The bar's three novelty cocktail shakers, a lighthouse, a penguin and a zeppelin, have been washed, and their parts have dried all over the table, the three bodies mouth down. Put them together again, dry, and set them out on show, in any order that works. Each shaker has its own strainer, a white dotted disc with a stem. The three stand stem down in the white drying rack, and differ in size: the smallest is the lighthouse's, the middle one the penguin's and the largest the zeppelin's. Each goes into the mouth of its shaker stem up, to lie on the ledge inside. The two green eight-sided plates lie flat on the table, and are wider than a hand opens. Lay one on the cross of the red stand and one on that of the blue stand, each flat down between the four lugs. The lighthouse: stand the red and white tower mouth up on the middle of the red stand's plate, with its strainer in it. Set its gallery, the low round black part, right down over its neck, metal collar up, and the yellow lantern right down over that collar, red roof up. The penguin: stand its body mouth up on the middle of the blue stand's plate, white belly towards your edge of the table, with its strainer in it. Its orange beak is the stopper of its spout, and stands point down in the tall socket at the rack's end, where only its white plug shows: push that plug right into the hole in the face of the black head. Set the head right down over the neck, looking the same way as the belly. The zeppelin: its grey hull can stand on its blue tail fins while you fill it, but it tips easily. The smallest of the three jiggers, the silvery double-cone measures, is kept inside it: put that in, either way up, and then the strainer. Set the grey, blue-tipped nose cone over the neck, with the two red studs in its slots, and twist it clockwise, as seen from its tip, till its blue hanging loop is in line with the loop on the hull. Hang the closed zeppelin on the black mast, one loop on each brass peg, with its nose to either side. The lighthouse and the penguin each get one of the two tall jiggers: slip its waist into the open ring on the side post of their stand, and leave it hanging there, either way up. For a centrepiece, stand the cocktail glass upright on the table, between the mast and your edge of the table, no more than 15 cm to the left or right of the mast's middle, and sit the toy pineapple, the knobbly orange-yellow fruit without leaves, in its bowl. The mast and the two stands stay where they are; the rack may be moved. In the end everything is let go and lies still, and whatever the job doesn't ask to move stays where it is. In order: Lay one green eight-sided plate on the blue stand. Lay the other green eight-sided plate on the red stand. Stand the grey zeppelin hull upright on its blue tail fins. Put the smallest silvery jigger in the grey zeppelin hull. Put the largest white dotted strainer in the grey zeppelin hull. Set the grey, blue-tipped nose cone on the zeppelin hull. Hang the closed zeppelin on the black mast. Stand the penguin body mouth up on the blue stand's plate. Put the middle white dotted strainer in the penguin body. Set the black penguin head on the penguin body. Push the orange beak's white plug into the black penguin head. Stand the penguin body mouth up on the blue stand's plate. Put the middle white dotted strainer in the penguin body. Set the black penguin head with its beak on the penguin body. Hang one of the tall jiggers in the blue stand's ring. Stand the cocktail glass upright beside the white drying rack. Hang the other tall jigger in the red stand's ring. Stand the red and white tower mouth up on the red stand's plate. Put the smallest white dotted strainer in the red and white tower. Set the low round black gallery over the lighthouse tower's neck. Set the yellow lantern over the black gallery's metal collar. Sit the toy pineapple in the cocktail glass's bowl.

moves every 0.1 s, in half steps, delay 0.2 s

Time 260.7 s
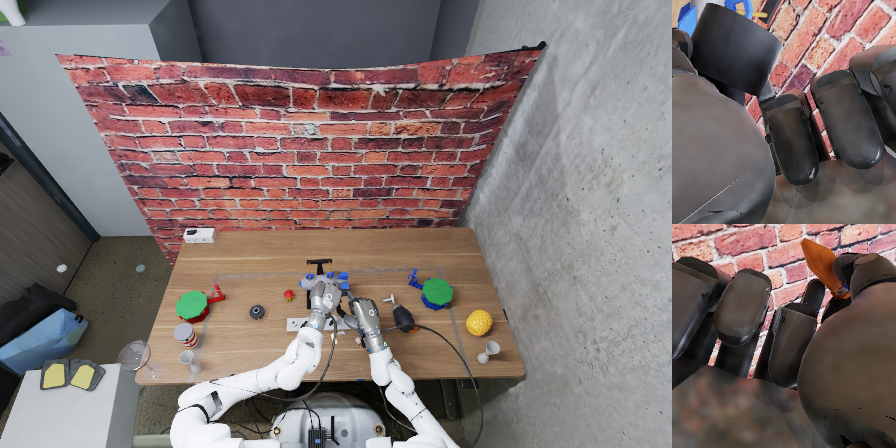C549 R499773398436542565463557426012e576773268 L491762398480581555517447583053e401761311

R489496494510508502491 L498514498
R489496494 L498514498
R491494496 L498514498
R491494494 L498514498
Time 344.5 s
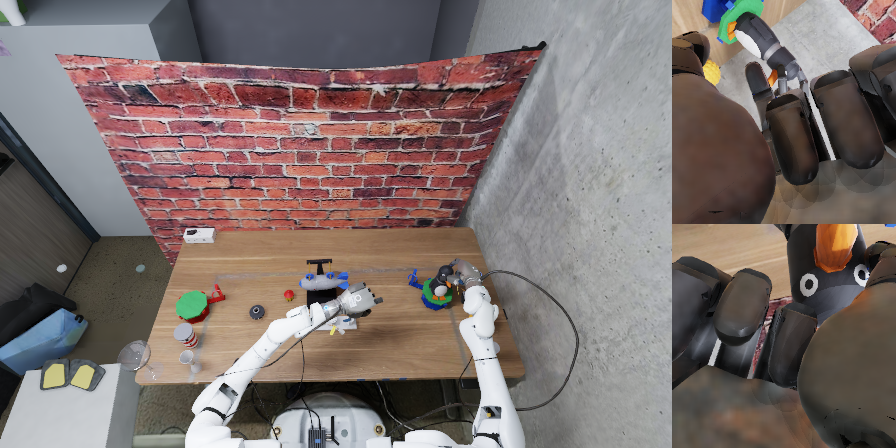C549 R604779429473592527430501428050e600750290 L530769391533584543568447550032e411765312

R499520494
R499520494
R499520494
R499520494
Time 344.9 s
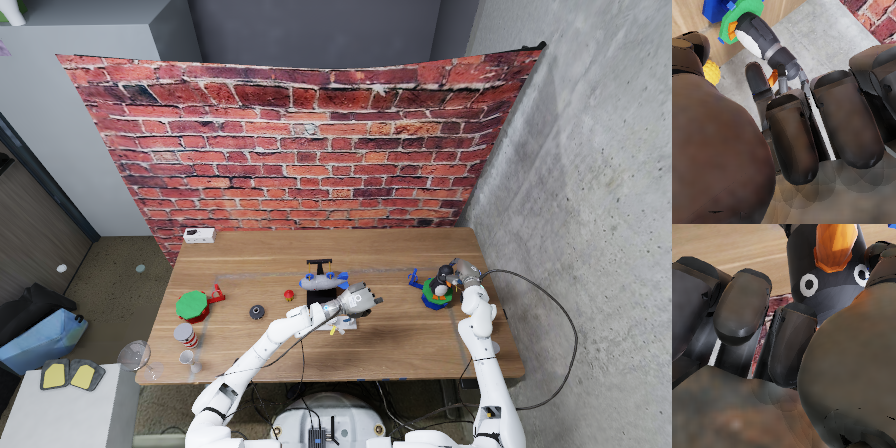C549 R603779429476593528430504428050e600750290 L530769391533584543568447550032e411765312

R499512496
hold
hold
hold
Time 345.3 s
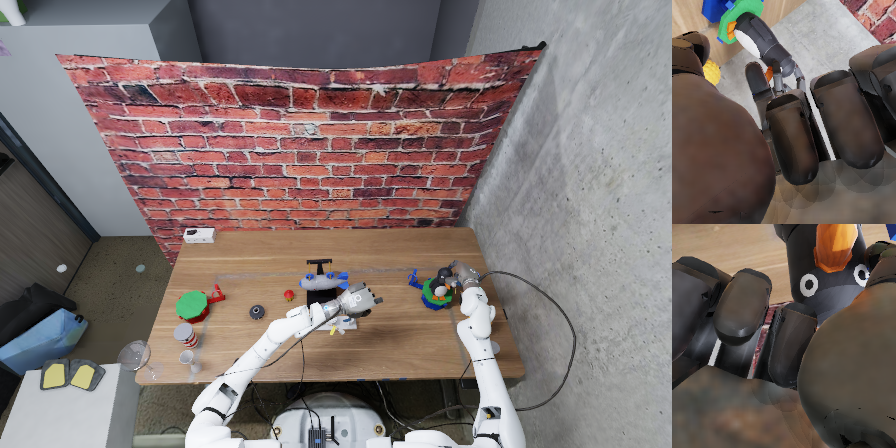C549 R603782428476594526430502428050e600750290 L530769391533584543568447550032e410765312

hold
L489492514498496498500
R500502500502500498490 L478486528499490494500
R500504498 L455482552500482490500
R498504498 L440484563498480489500
R500504498502498500528 L431482570498478489500
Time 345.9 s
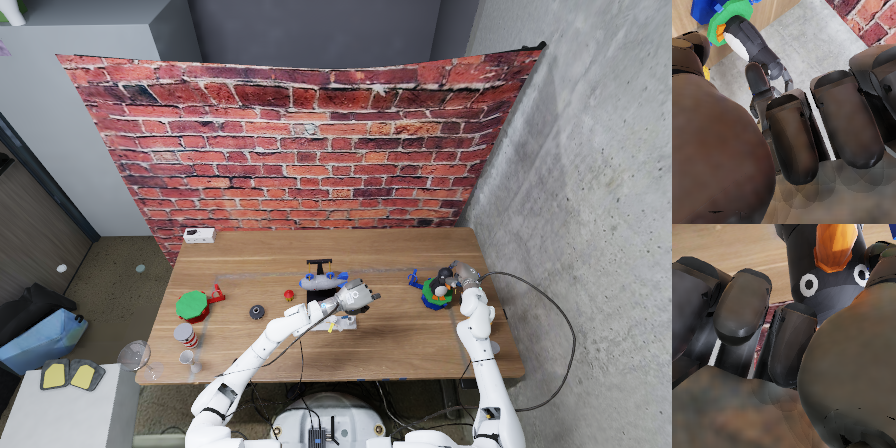C549 R603782428477593527430503428050e599751289 L525766397534582545563444554032e409765311

R498502500502498500528 L428480571498476487500
R500502500500500500521 L442486554500480490500
L455494540499486494500
R500490498 L478500520498494498500
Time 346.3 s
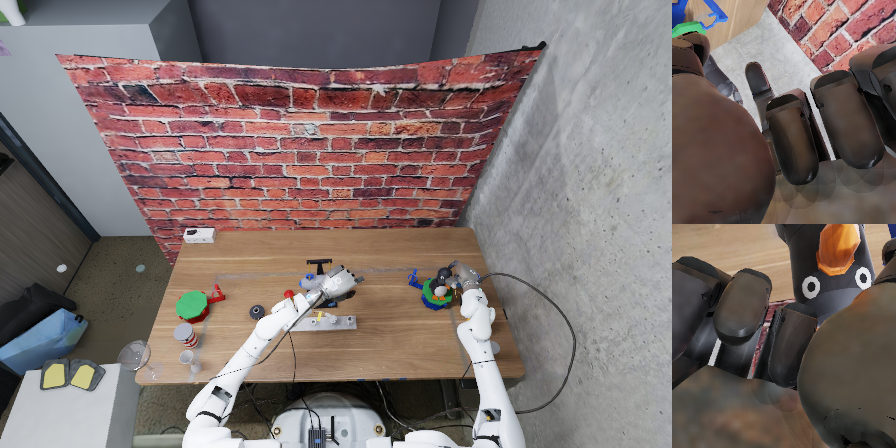C549 R604782428477593527431504428071e600751288 L513761410533580550549440563032e407765309

R503480495 L490502508
R510462492
R515452489
R515448485501498496500
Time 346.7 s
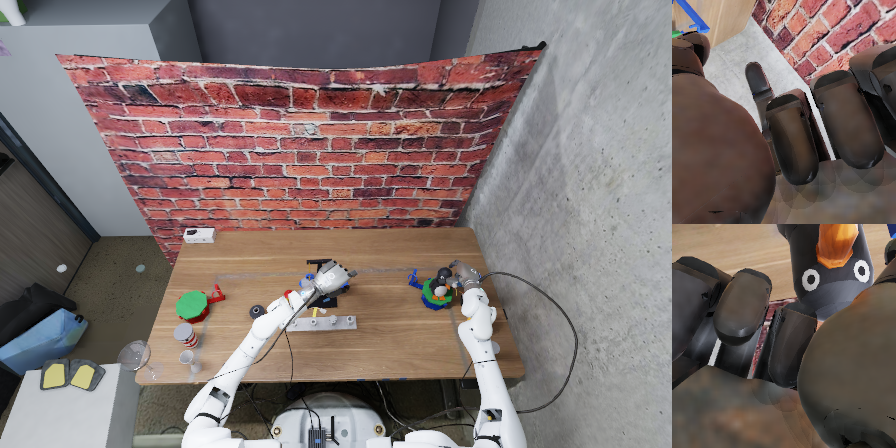C549 R604779427476593527431503428071e601749288 L510761412533580551547439564032e406765309

R514450480499496494500
R512468464495484474500
R508482451492472458500
R506502442488468451500
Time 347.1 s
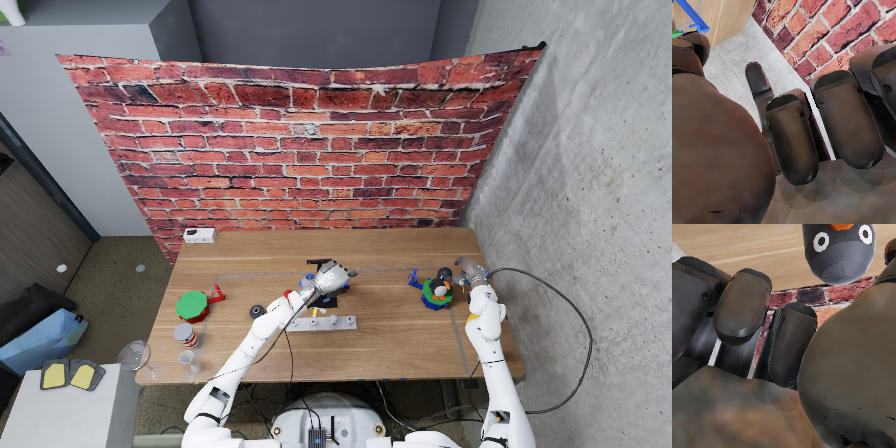C549 R607770423483595525435508425071e605744284 L510761412533580551547439564032e406765309

R508514440486470448500
R508526440484472448495
R508534438482474447495
R514546433481478445500
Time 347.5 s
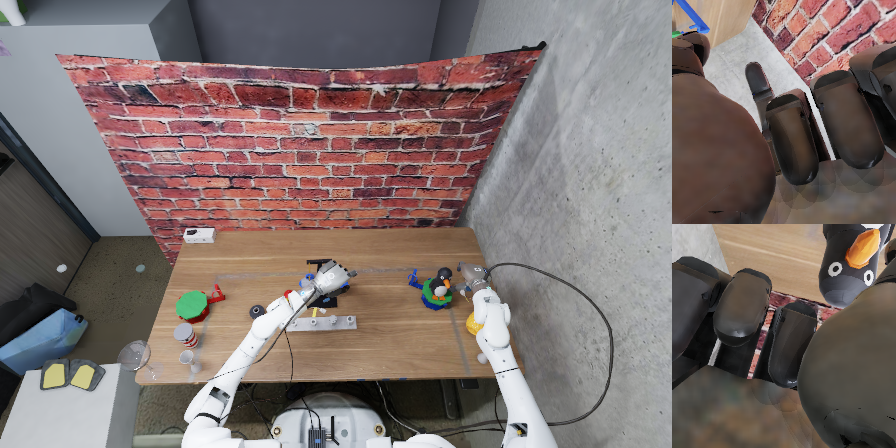C549 R609770412514598516458521412071e610735276 L510761412533580551547440564032e406765309

R518556430481482445500
R521568425480488447496e501502457
R527576420480492447500e497510456
R527580418481496453500
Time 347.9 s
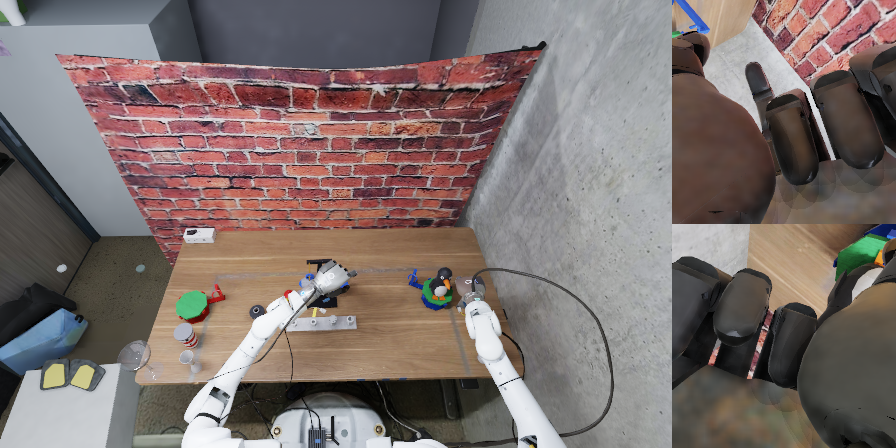C549 R615779399551585509478523405067e612730268 L510761412533580551547440565032e406765309

R528582414482502458500
R530578412479504455500
R530576412475504454500
R531564419473502452500e495512503
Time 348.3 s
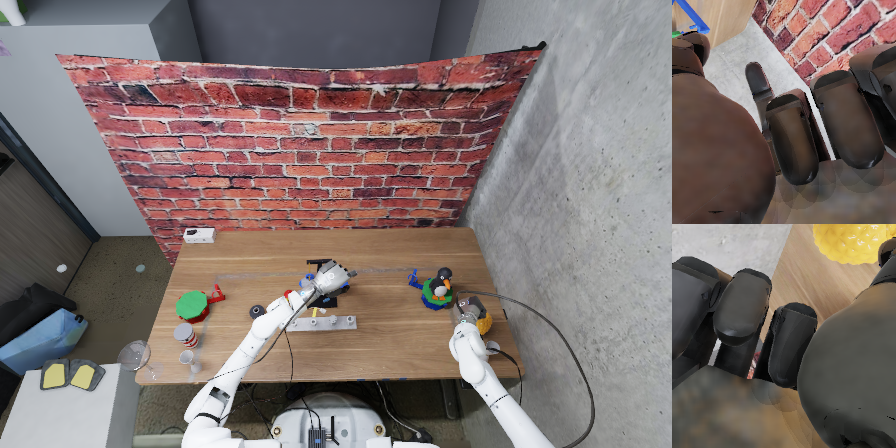C549 R623792383578563499484518403065e612731263 L510761412533580551547440565032e406765309

R532554423470500449500e493524505
R524538444475500460500
R518520463484498470500
R509506486493498484500e495514495
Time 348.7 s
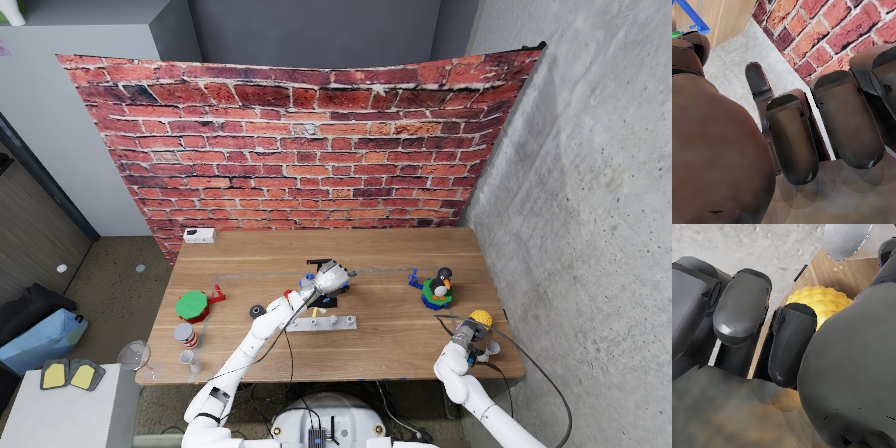C549 R629802368594532489486505401065e611732263 L510761412533580551547440565032e406765309

R501506494e494516489
hold
R502498502
hold
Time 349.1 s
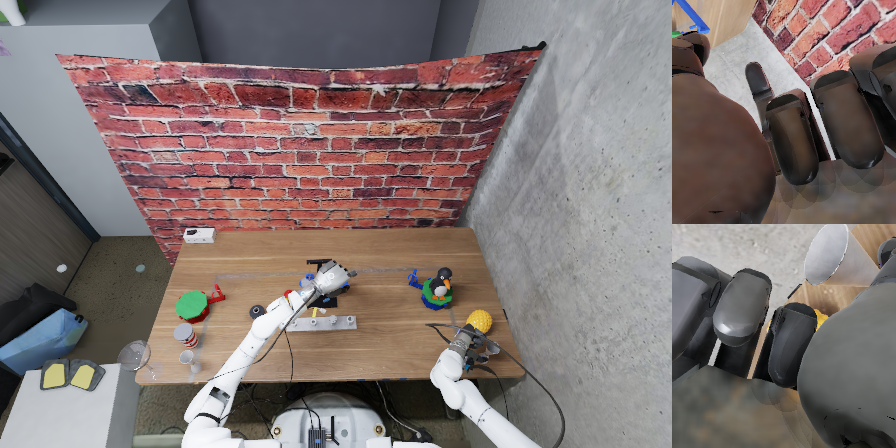C549 R630803366596525488487502401065e611733263 L510761412533580551547440565032e406765309

hold
R516502501
R531506500498498502500
R534508495
R528506493e491518474
R520508494e489528475
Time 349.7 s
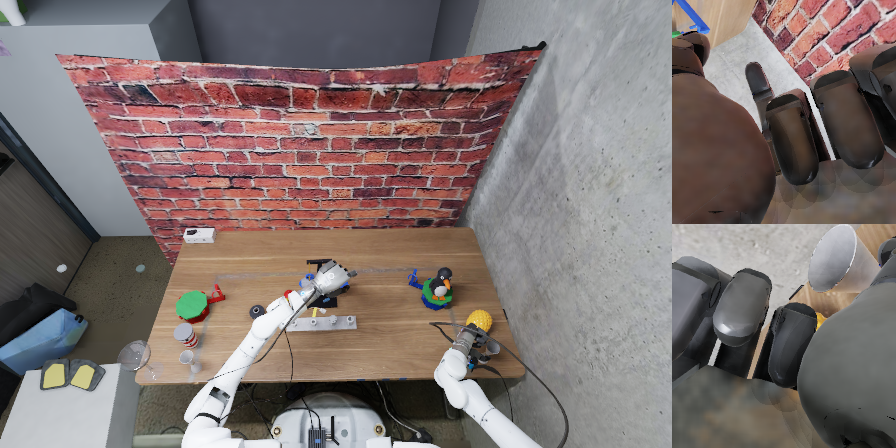C549 R635803367596526489489502401065e611733262 L510761412533580551547440565032e406765309

R513508495
R508500500502500500460
R502498500502500500460
R500500498500500500465
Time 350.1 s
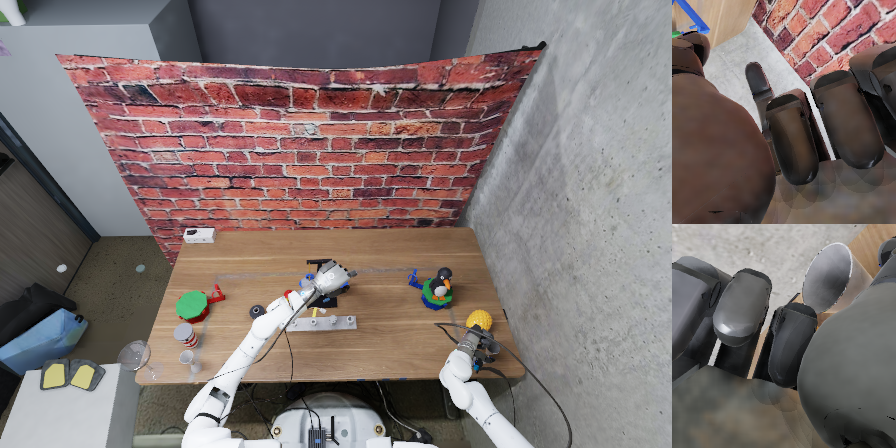C549 R637804367596526490489502401039e610735259 L510761412533580551547440565032e406765309

R500502498500500500466
R500502498500500500466
R500494498
R500486500
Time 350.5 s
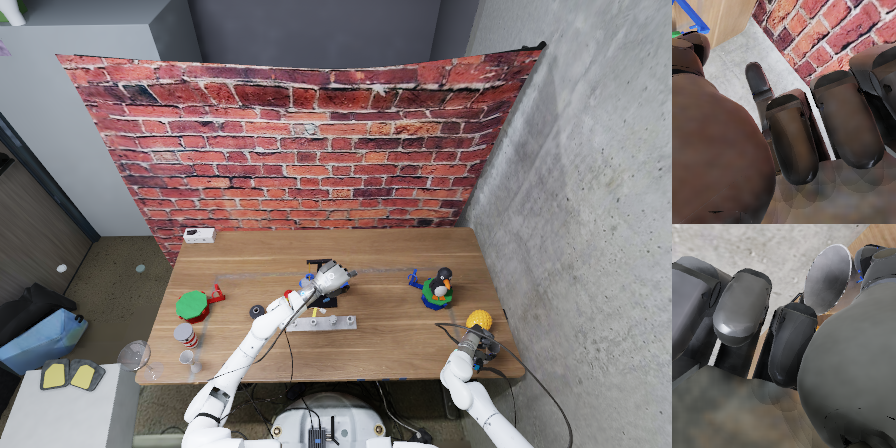C549 R637804366596526490489502401038e610735259 L510761412533580551547440565032e406765309

R500476502
R498470502e500498490
R498480500e498502491
R500492500
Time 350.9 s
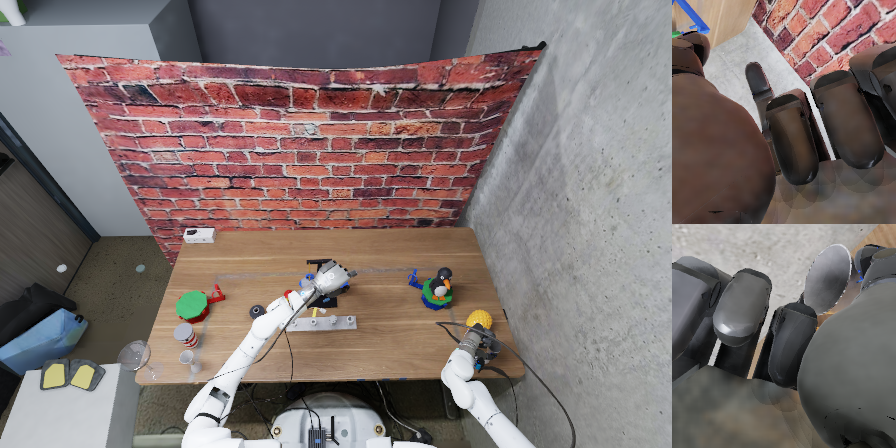C549 R638800366596526490489502401038e610734258 L510761412533580551547440565032e406765309

hold
hold
hold
hold
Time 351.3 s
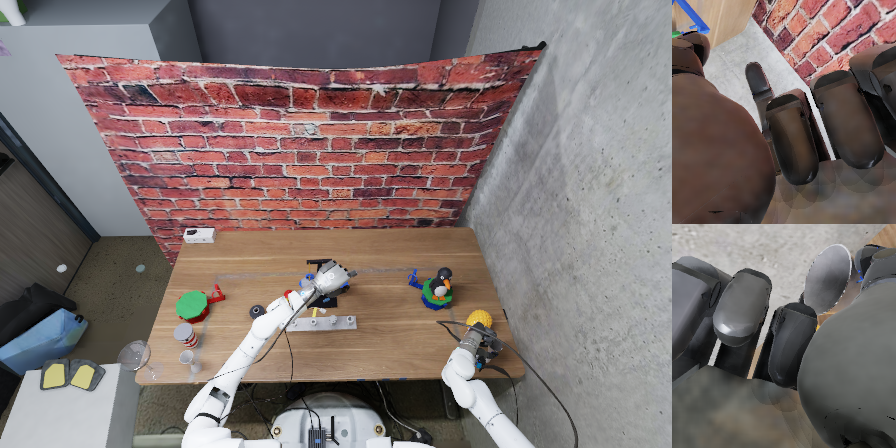C549 R638799366596526489489502401038e610734258 L510761412533580551547440565032e406765309

R482496517504498503490
R465490532507496506490
R439486557508490512490
R423486576509488514490
R413488586506484511490
R409492586502480511490e489530553
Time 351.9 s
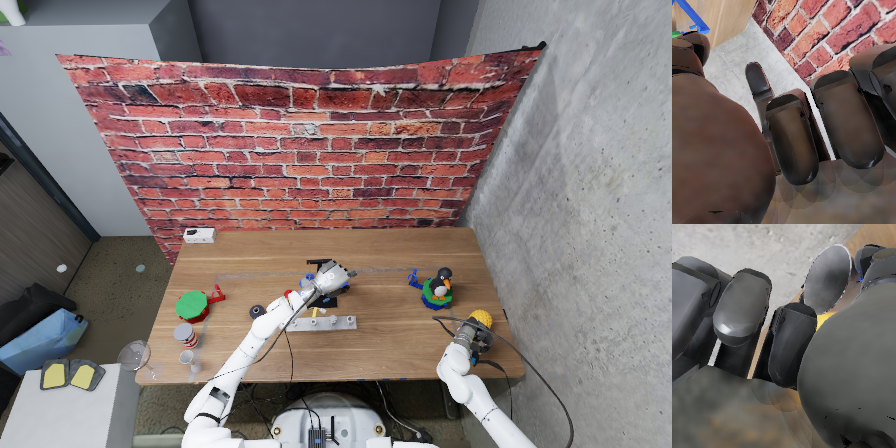C549 R628798375594533496493506400038e609737263 L510761412533580551547440565032e406765309

R409490584498478508490e487530553
R408490581497478505490
R408486581498476502490
R408486581500478502490
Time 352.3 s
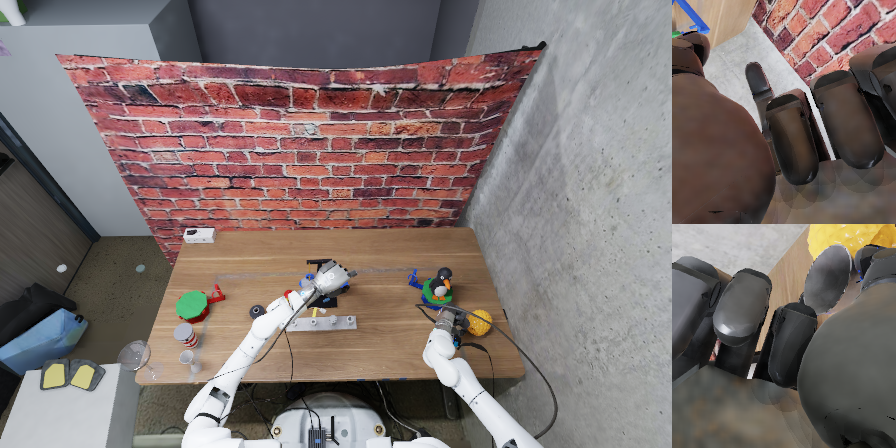C549 R610797391592538508508504400038e607742273 L510761412533580551547440565032e406765309

R409488584502482502490
R411488584502484502490
R415486589502486498490
R420484592505490497490
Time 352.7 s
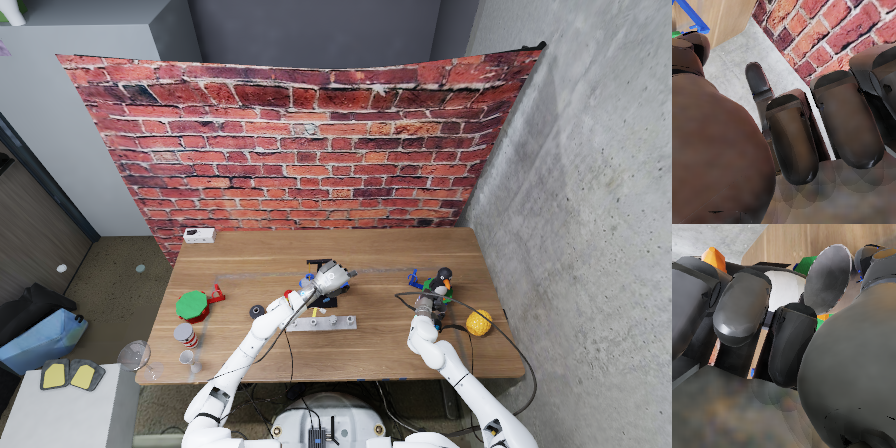C549 R592796406590539521521503402038e601748286 L510761412533580551547440565032e406765309

R425480597506494493490
R431476600505498487490
R446476583503500484490
R458478565501500486490
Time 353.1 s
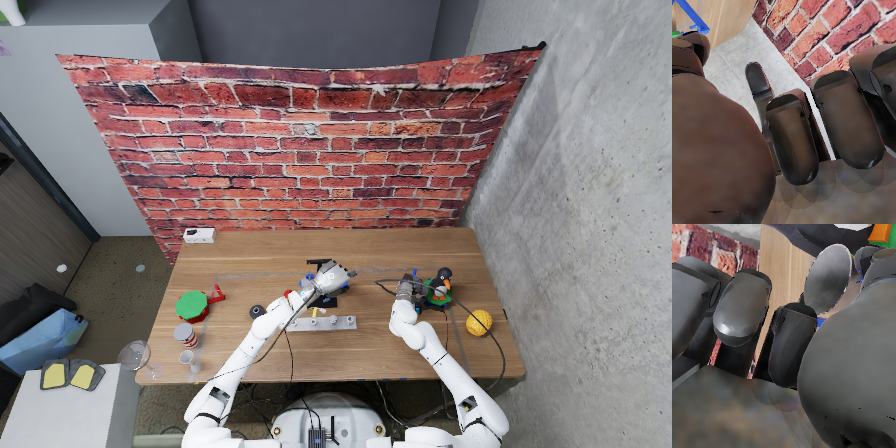C549 R578794424591532525526503403038e591754301 L510761412533580551547440565032e406765309

R479486534500500492490
R491492513
hold
hold
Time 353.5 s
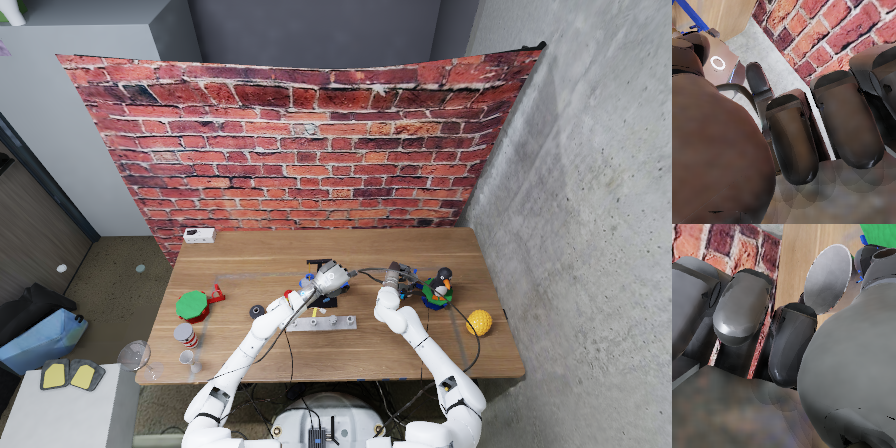C549 R572791432593527526526502403038e583755311 L510761412533580551547440565032e406765309

hold
R504500509
R507500516502500500490
R510500522
R511500527
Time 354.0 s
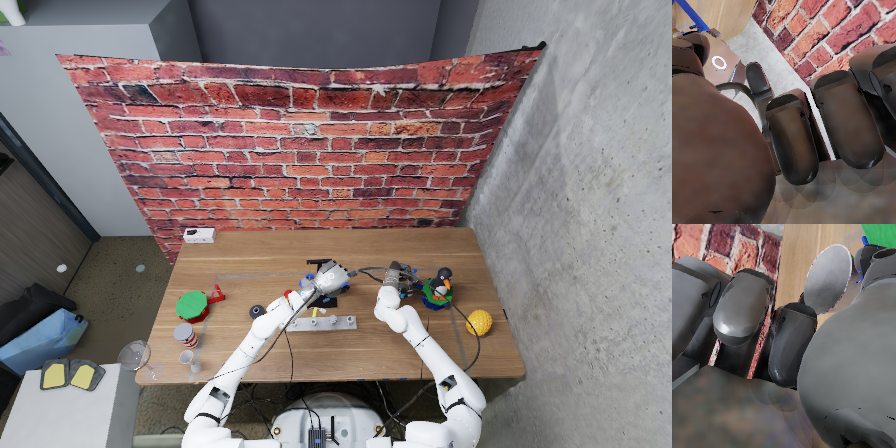C549 R573791433593527526526502403038e583755312 L510761412533580551547440565032e406765309

R512498529
R512496529
R508504522
R503512513
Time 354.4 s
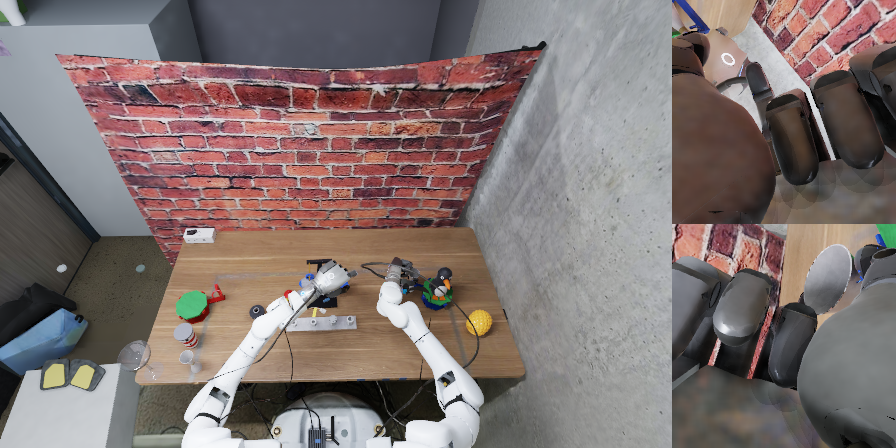C549 R576791438593527526526503403038e582754314 L510761412533580551547440565032e406765309

R501512506
R500512502
R500512502
R498512502
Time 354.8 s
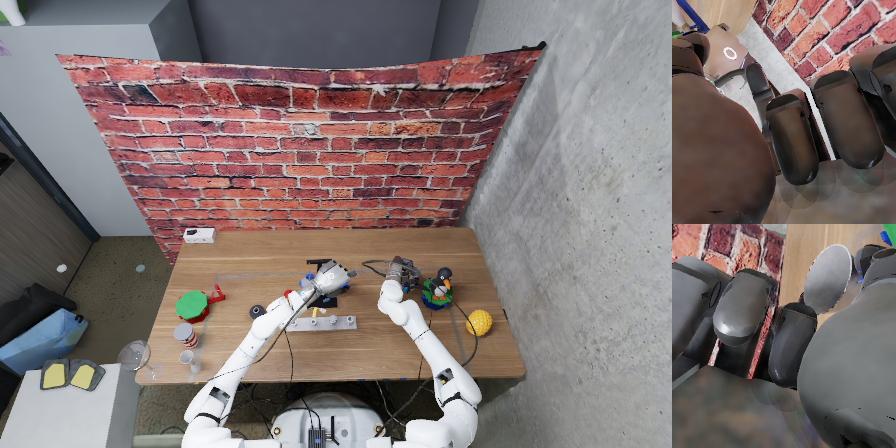C549 R577793440593527526526503403038e581754315 L510761412533580551547440565032e406765309

R498514500
R498516500
R498516500
R498512500500500500528
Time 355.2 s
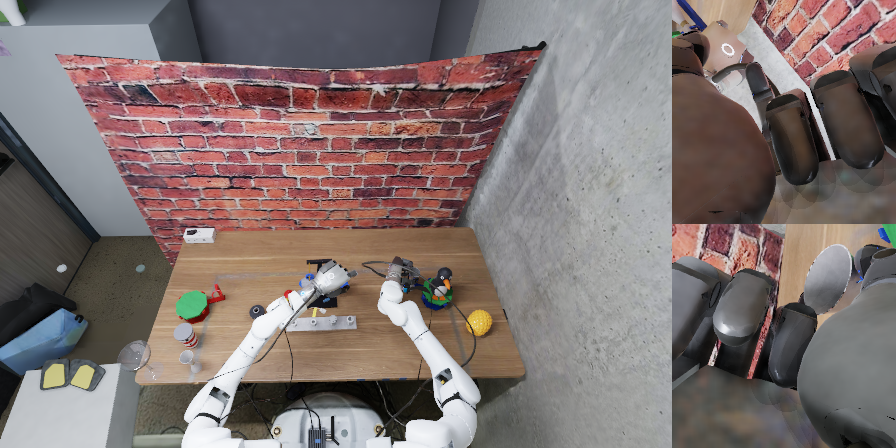C549 R577795440593527526526503403038e580755315 L510761412533580551547440565032e406765309

R498506500500500500528
R498502500500500500521
hold
hold
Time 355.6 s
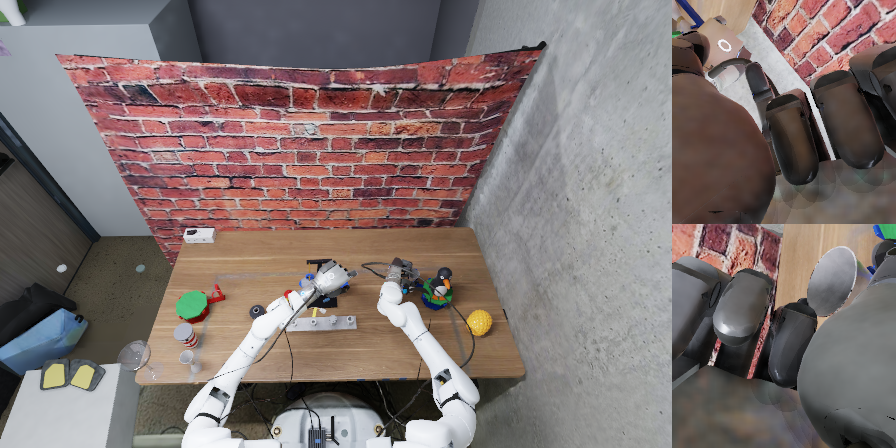C549 R577797440593527526526503403059e580755315 L510761412533580551547440565032e406765308

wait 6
R477494493 L477506501500494500500
R454488486 L454510503500488500500
R436484485 L418522502500480502500
R436484485 L396528499499476504500
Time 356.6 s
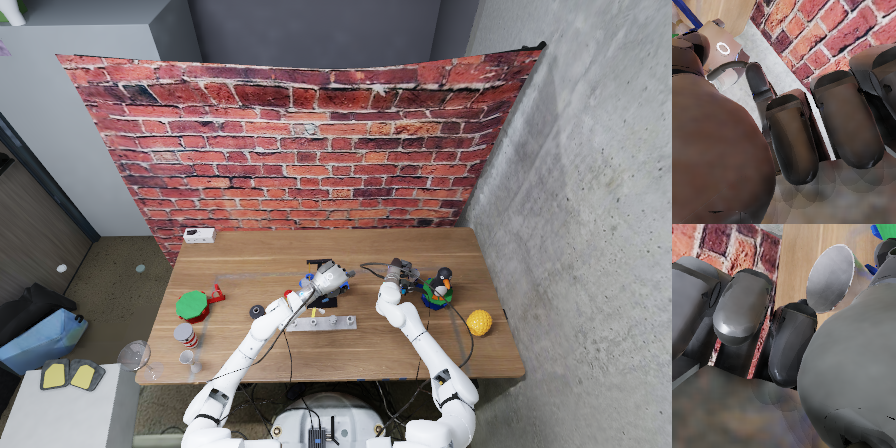C549 R573796439593526525525503403060e578756316 L505763413531580552544440567032e404766305

R461490492 L387534495499474506500
R484496499 L387534493499474506500
R502496502 L388532489498474508500
R502496502 L386532489500474510500
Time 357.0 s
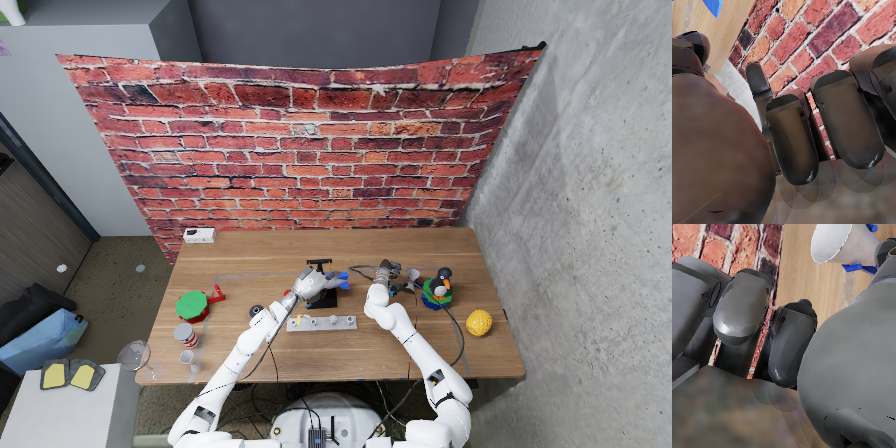C549 R565794437593527526526503403060e576757316 L484769412519581556534442574032e396767293

L387528485502476513500
L387528483500476512500
L388526481499476514500
L388526477499476514500
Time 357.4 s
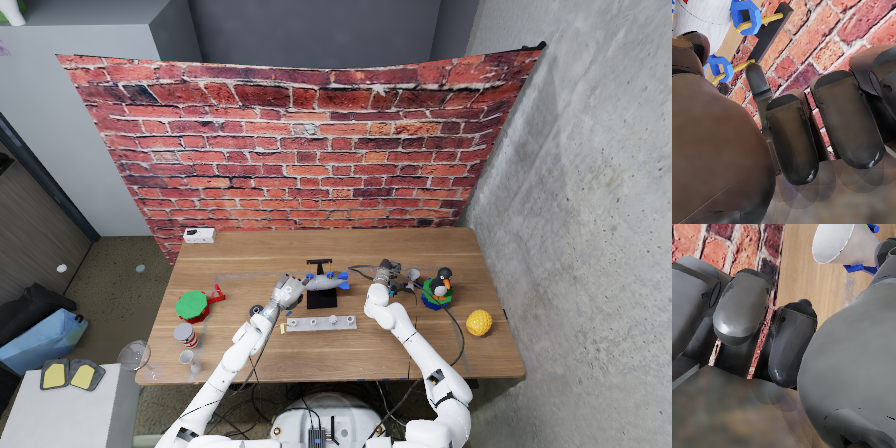C549 R565794437593527526526503403060e576757316 L463774411504582557526444579032e389766282

L389526475501478516500
L387526473500478518500
L388524471498478518500
L390520469498478518500
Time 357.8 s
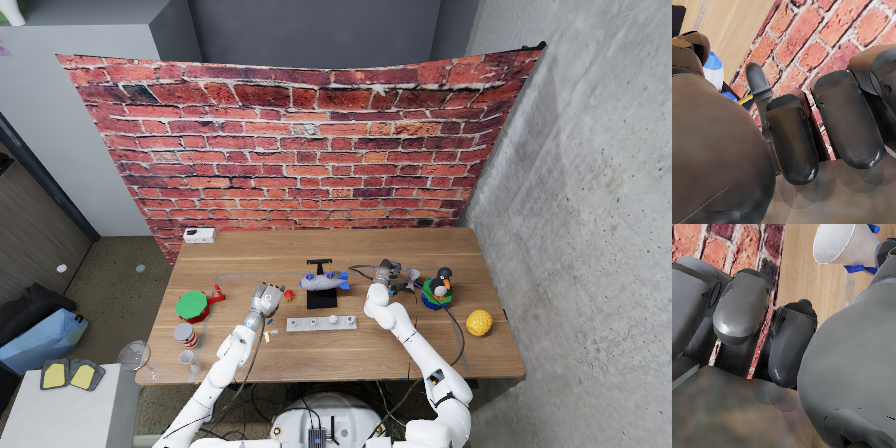C549 R565794437593527526526503403060e576757316 L437780406482581556517446583032e382761269

Re493508496 L388518469500480520500
Re491508496 L388520467500480520500
R496506497 L389518463500480520505
R498504498 L392518462498482520505
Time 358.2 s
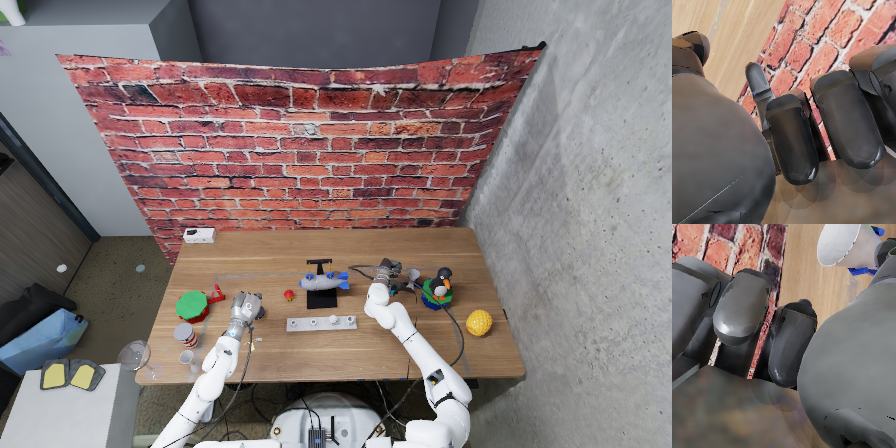C549 R565793437593527526526503403060e575757316 L414785400463577552512449585032e378756258

L390516459498482522500
L388514459500482522500
L389514455500482522500
L389514453500484522500
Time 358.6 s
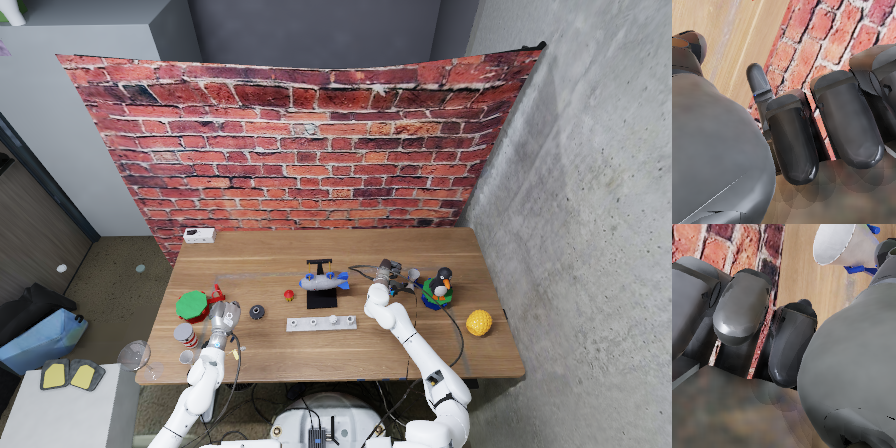C549 R565794437593527526526503403060e575758316 L392787392446570545508451587036e376750249

L392512449500484522500
L390512447500484520500
L394512442502486521500
L397510436504488521500
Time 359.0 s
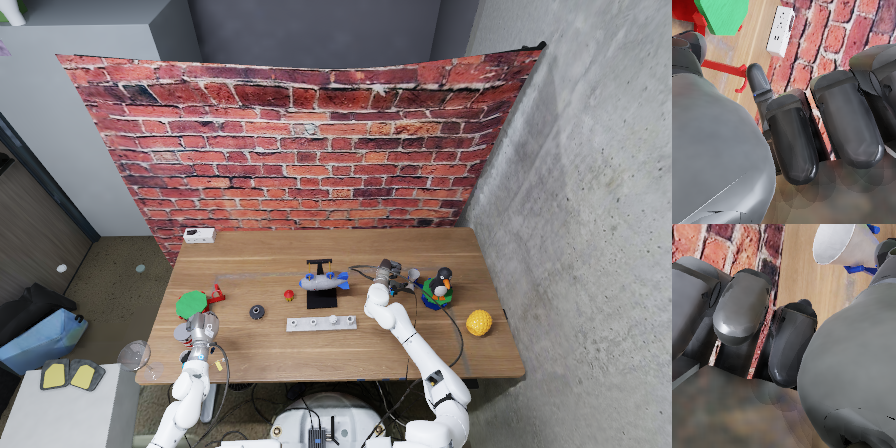C549 R565794437593527526526503403060e575758316 L370789383430561539507452587036e375745240

L405516424502490521500
L411522416501492523500
Re493508496 L425534407499494524500
Re491508496 L436544401495496524500
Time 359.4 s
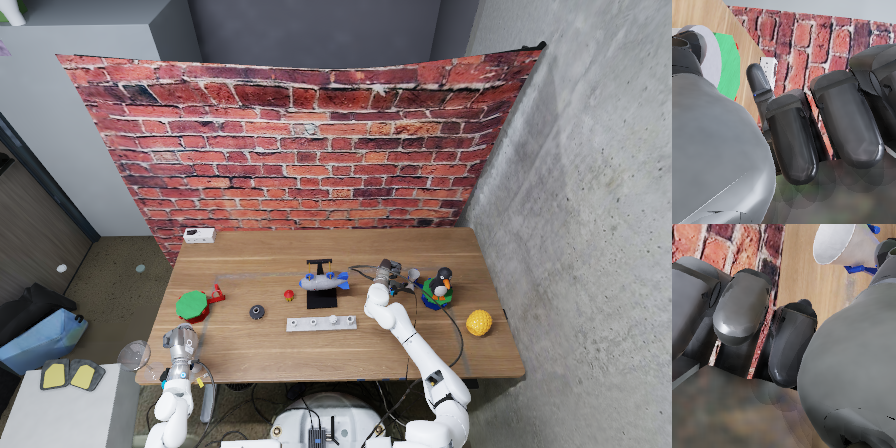C549 R565794437593527526526503403060e575758316 L351791369419547536509450586036e378742230

L447556408488502528500
L450564414483506531500
L457564440481508531500
L461560463479508531500
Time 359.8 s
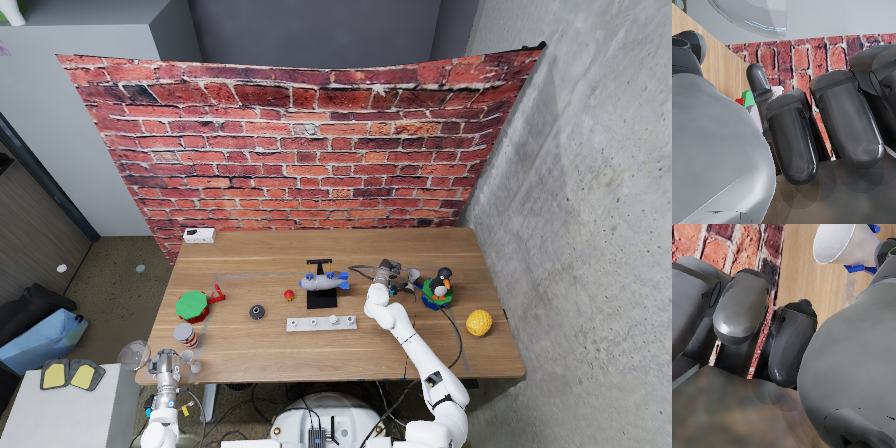C549 R565794437593527526526503403060e574759315 L341799354412533535518456588036e381739224

L470546496483512531500
L475534513485514532500
L479526524485514532500
L479522531487516534500
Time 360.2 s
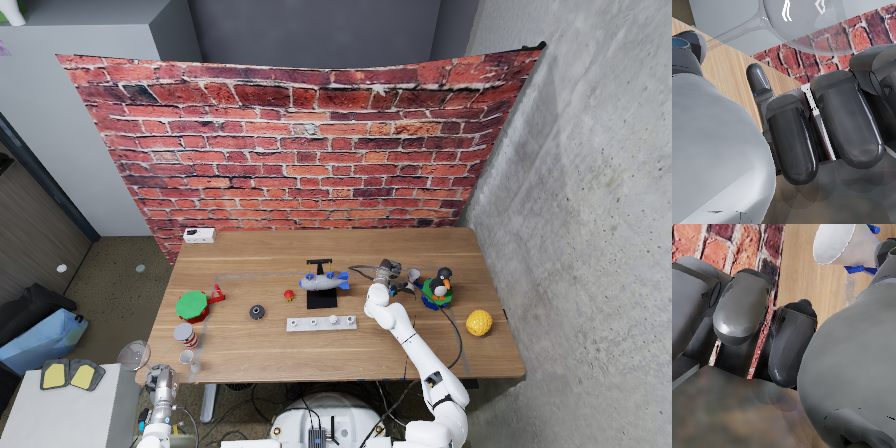C549 R565794437593527526526503403060e574759315 L334810348409517538533474591036e380739225

L486516528490514527500
L490512520492510519500
L495504513496504509500
L497502505
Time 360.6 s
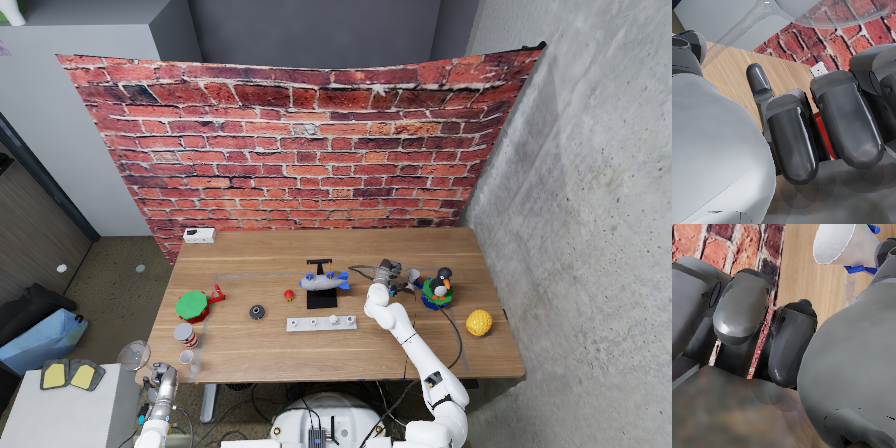C549 R565794437593527526526503403060e574759315 L330814353412501547547491588036e377742232

hold
hold
hold
hold
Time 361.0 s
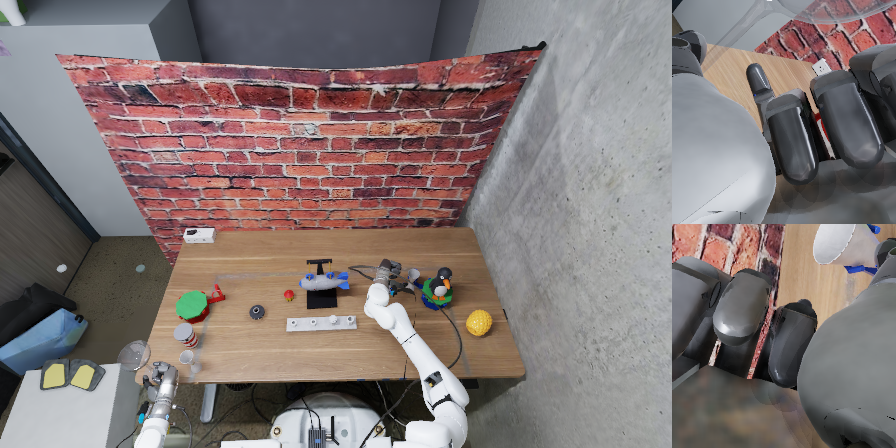C549 R565794437593527526526503403060e574759315 L330814353412501547547492588036e376742234

L490498510
L478498520502502500500
L473496521
L474498515
L483498511
L488500508
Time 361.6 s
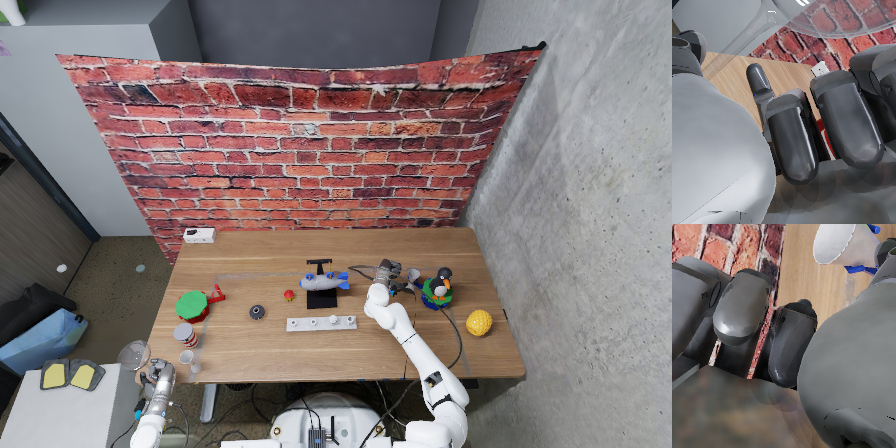C549 R565794437593527526526503403060e574759315 L325814357412500548547492588036e376743236

L495500503500502500463
L500500502500500500463
L500500500500500500495
hold
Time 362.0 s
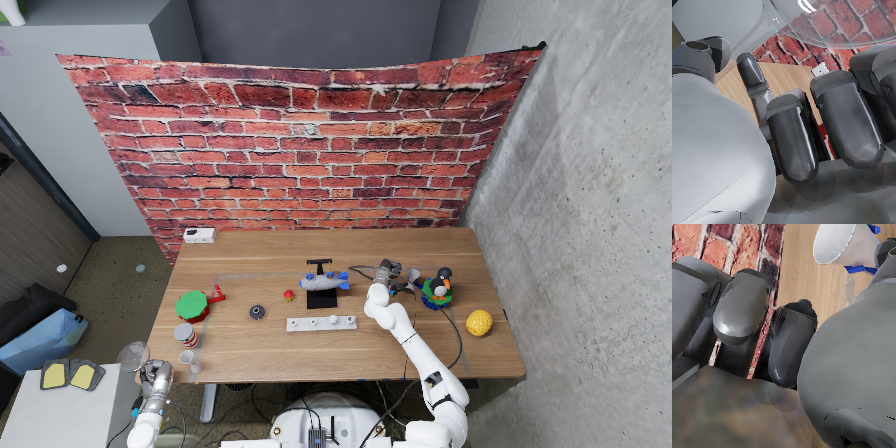C549 R565794437593527526526503403060e574759315 L324814358412500548548492588007e375744238

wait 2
L500492500
L500484500
L500474502
L499468504
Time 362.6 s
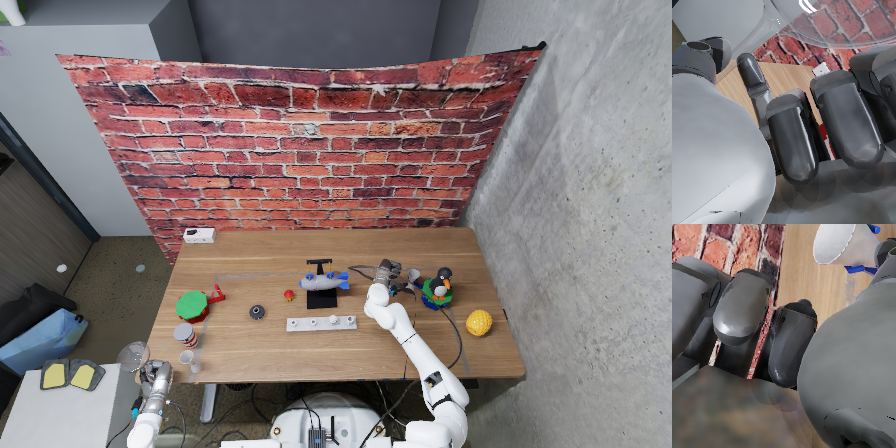C549 R565794437593527526526503403060e574759315 L324813357412500548548492587007e375742237

L500466502
L500466502
L500476502
L500488502
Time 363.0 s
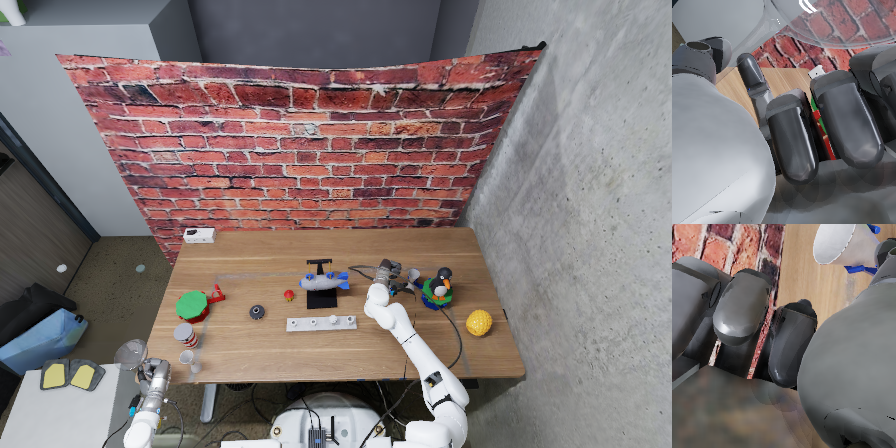C549 R565794437593527526526503403060e574759315 L324808357412500548548492588008e373739236

L500496500
L498496502
L498496502
L500496502
L500496502
L500496502
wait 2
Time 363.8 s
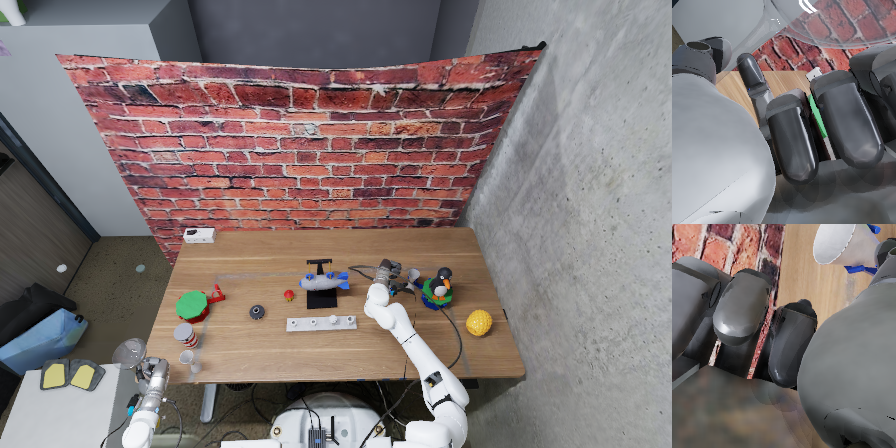C549 R565794437593527526526503403060e574759315 L324807357412500548548492588008e373738235

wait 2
L509480506507500497496
L520462512515502495496
L535434517528504493496
L545420519535506491496
L562414527535510489496
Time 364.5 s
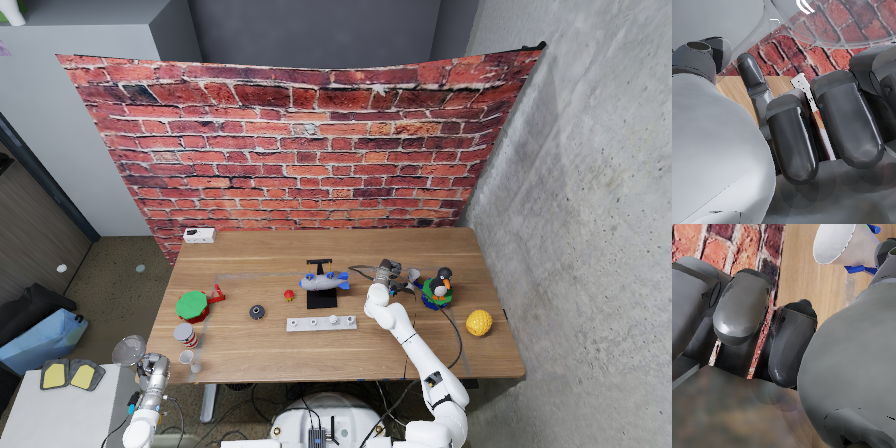C549 R565794437593527526526503403060e574759315 L327799360413497549549481585008e374738234

L572418529533512488496
L588434530529516490496
L598446530525518489496
L608468530518522489496
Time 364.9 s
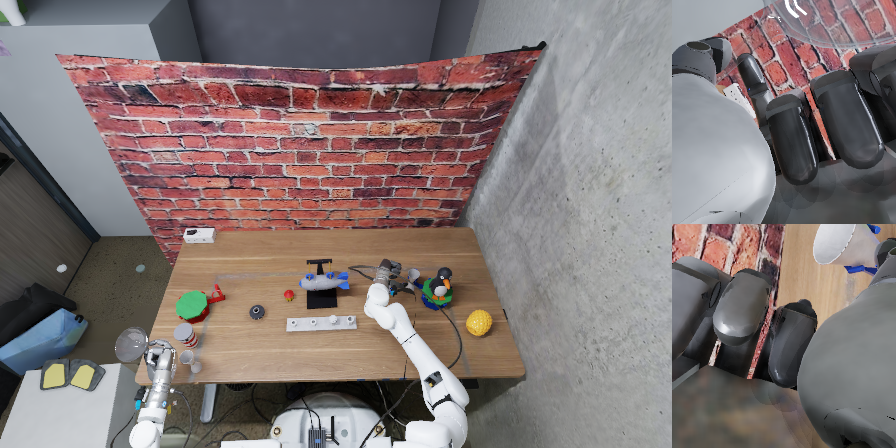C549 R565794437593527526526503403060e574759315 L341782366417491555553458574008e376742233

L612482529512524490496
L615502528506526493496
L617510528505526495496
L616518530501526496496
